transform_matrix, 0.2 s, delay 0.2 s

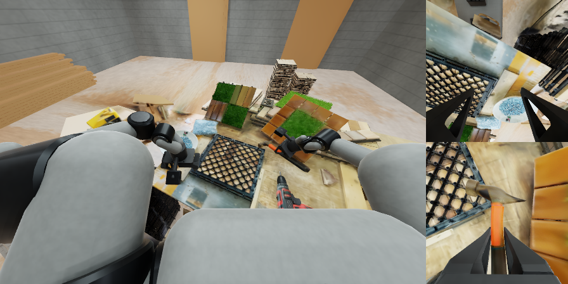R 510 -293 69, 45 26 -86, 62 -78 9, 24. L 346 179 148, 0 0 -100, 2 100 0, 89. Base. Camera 68 62 597, 69 0 -72, 0 -100 0
right matrix: 0.642 0.625 0.445 0.510 0.577 -0.775 0.257 -0.293 0.506 0.092 -0.858 0.069; gripper: 0.024
left matrix: -1.000 0.018 0.001 0.346 0.018 1.000 -0.003 0.179 -0.001 -0.003 -1.000 0.148; gripper: 0.089
base: 0.000 0.000 0.000

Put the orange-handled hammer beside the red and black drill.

right matrix: 0.678 0.578 0.455 0.490 0.536 -0.812 0.233 -0.308 0.503 0.086 -0.860 0.068; gripper: 0.000
